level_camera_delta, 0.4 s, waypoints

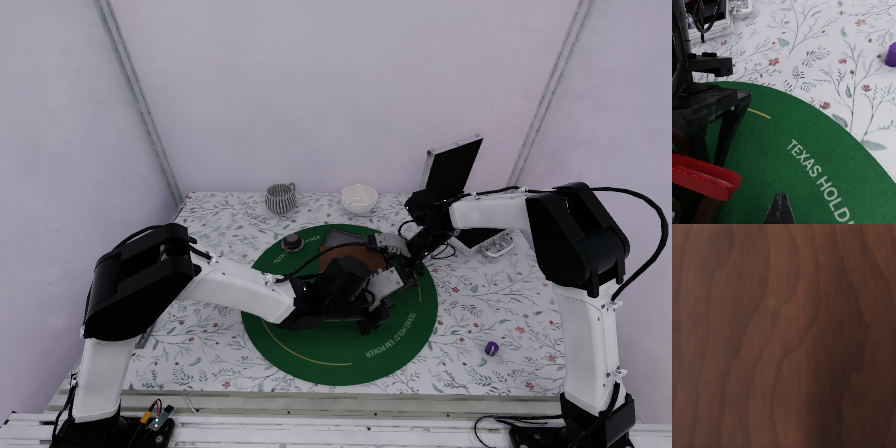R 126 612 526, -60 80 -3, -6 0 100, 86. L 116 581 410, 77 53 37, 34 16 -93, 0. Camera 655, 0 65 76, 100 0 0

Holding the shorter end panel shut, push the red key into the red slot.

R504502500501501497489 L506477503502500494500
